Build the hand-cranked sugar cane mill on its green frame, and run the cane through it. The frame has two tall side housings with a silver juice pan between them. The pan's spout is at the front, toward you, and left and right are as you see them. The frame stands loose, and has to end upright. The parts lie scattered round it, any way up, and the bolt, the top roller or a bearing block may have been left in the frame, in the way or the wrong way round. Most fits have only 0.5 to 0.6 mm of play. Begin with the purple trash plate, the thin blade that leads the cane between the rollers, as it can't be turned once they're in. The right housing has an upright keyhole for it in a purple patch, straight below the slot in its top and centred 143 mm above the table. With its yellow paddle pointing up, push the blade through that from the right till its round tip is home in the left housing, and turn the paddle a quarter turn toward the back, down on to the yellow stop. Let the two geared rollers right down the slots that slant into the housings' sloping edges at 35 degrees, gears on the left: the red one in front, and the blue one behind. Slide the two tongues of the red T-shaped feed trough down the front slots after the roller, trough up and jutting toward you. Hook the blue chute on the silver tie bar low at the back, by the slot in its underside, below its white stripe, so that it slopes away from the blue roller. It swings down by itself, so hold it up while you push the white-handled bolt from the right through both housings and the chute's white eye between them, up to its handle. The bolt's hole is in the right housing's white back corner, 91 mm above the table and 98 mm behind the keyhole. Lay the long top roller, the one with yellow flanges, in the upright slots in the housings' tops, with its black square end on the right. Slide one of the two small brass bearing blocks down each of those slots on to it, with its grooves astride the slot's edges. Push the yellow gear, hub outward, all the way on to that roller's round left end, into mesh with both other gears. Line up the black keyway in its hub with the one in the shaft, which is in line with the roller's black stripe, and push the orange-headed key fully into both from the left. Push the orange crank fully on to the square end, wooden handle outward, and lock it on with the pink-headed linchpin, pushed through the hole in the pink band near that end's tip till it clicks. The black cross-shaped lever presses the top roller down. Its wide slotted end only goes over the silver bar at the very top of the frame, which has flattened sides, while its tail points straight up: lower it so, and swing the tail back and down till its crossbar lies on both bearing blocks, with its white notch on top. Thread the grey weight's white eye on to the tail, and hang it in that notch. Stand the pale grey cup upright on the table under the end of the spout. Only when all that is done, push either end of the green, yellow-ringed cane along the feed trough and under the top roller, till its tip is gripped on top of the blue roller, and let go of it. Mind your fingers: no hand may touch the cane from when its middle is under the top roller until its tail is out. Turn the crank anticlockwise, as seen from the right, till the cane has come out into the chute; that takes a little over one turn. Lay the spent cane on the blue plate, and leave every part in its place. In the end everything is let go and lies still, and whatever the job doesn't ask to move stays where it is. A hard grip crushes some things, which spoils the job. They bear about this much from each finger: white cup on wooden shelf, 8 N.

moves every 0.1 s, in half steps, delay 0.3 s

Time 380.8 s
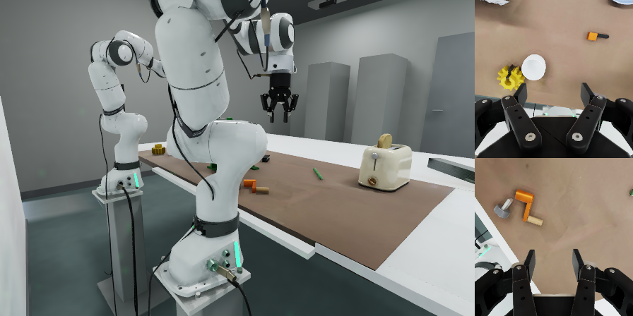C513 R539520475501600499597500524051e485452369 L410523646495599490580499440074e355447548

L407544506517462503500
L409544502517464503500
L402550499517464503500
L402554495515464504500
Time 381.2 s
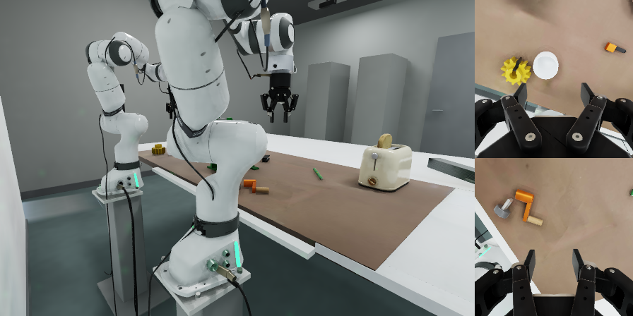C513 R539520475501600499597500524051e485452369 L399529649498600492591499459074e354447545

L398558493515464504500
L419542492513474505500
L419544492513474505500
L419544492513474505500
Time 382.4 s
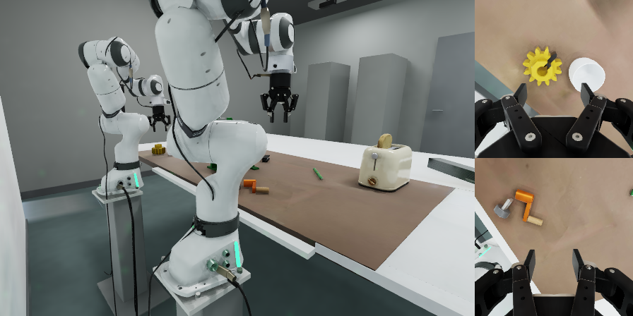C513 R539520475501600499597500524051e485452369 L374549650505600496600495499074e353449538

L468522495508498509500
L468522495508498509500
L469522497508498509500
L470520499508498509500
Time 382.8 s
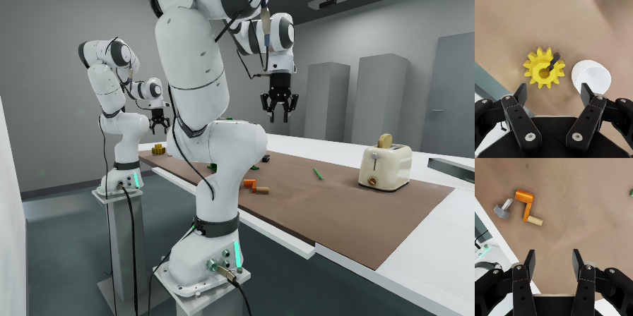C513 R539520475501600499597500524051e485452369 L372553649505600497600495502074e353449538

L473514499508498509500
L474510501507500510500
L476508500507500510500
L476506500507500510500
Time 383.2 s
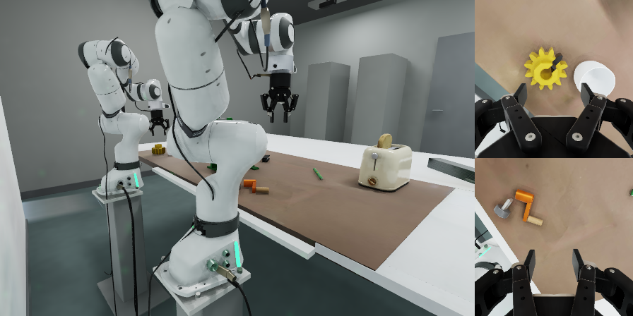C513 R539520475501600499597500524051e485452369 L372555649506600498600495503074e353449538

L476506500507500510500
L480506499506500508500
L486502497506500505500
L492498496
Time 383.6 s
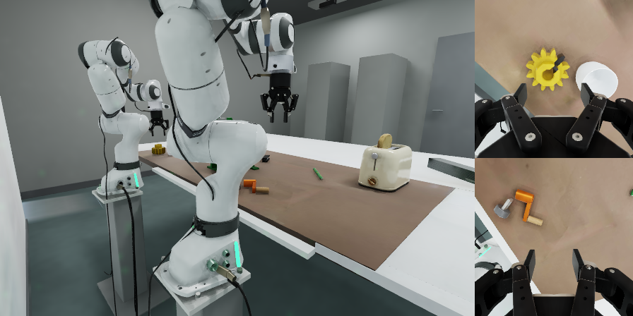C513 R539520475501600499597500524051e485452369 L370556649504600499600496503074e353449538

L497496495
L499494496
L501494497
hold
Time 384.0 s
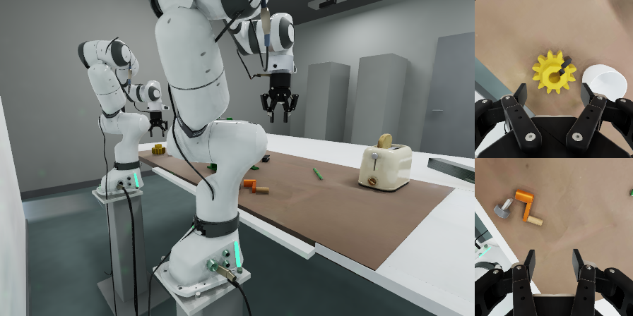C513 R539520475501600499597500524051e485452369 L368557649501600501600499503074e353449537

hold
hold
hold
hold
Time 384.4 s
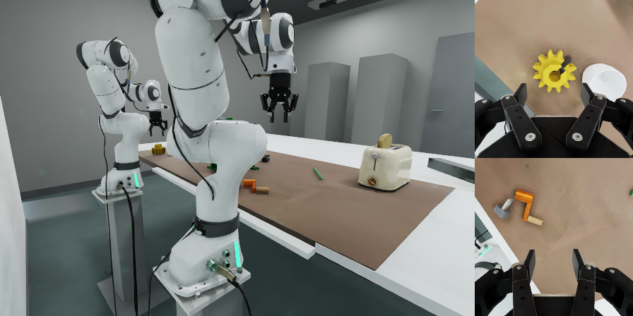C513 R539520475501600499597500524051e485452369 L368556649501600502600499503074e353450535

hold
L501526502
L501546502
L501548502
L502552503
L503550508
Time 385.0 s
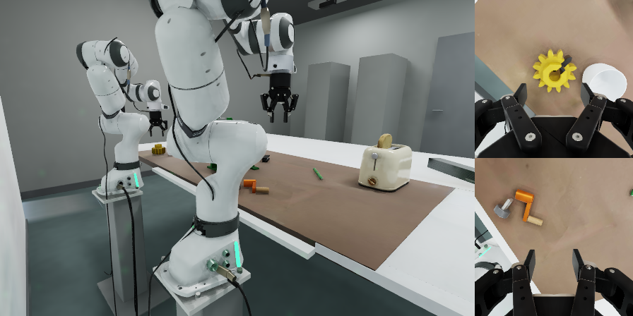C513 R539520475501600499597500524051e485452369 L368557648501600502600499503074e353450535

L502548511
L502540511496502501500
L504536509
L505530511
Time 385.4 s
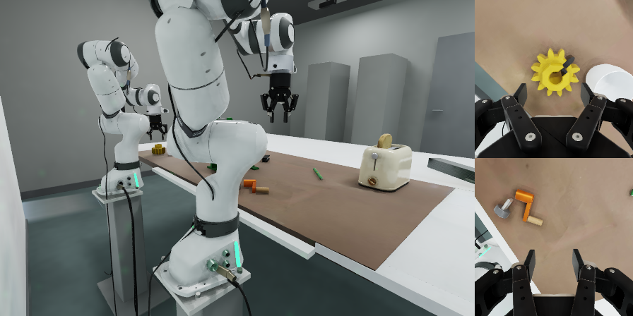C513 R539520475501600499597500524051e485452369 L368562648501600503600499503074e353450536

L505530511
L504530509
L504532509
L504530509
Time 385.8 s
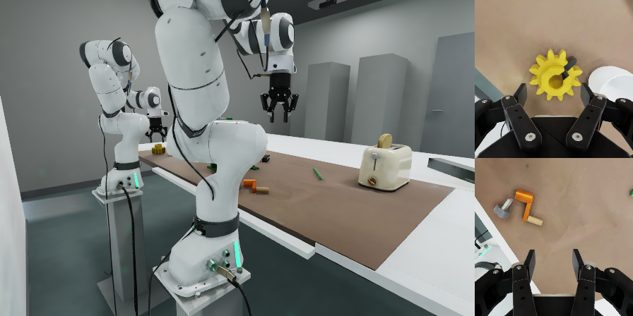C513 R539520475501600499597500524051e485452369 L368567648501600502600499503074e354449540

L504524509
L504518509
L504514509
L504512509
